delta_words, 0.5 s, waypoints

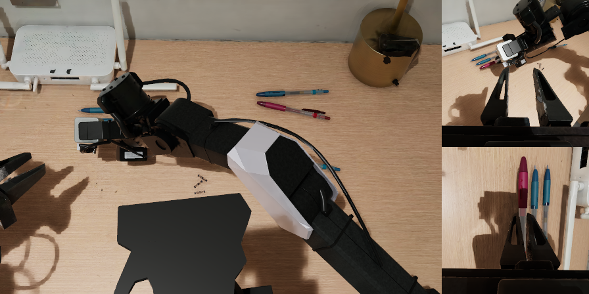R -167 818 434, -51 77 38, -1 -45 89, 8. L -244 642 287, 64 29 71, 77 -22 -60, 30. Camera 851, 2 90 44, 100 -3 0

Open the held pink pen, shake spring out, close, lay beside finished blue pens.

R left 3 down 15 tipaway 0 open 11 L left 10 up 5 near 4 tipnear 13 ccw 7 tipright 7 open 1
